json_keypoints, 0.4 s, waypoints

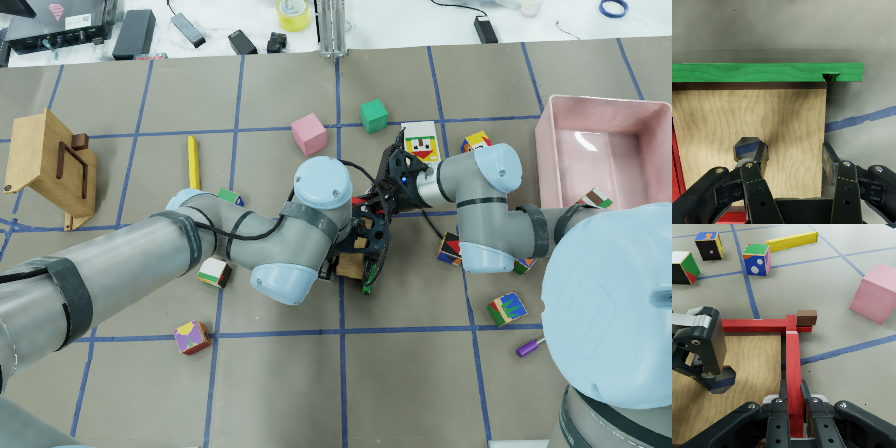R 567 -49 34, 19 68 -71, 96 -27 0, 15. L 454 8 16, 0 -1 -100, -96 27 0, 56. Camera 177 -20 801, 41 3 -91, -2 -100 -4
{"right": {"points": [543.2, -130.4, 119.3, 549.8, -44.2, 34.3, 583.5, -53.7, 34.5]}, "left": {"points": [453.9, 9.1, 135.6, 417.4, 18.1, 15.5, 490.6, -2.0, 15.7]}}

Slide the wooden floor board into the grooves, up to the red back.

{"right": {"points": [543.2, -130.3, 119.5, 556.9, -46.0, 34.5, 576.1, -51.4, 34.6]}, "left": {"points": [459.5, 7.3, 135.7, 442.5, 11.2, 15.7, 476.7, 1.7, 15.8]}}
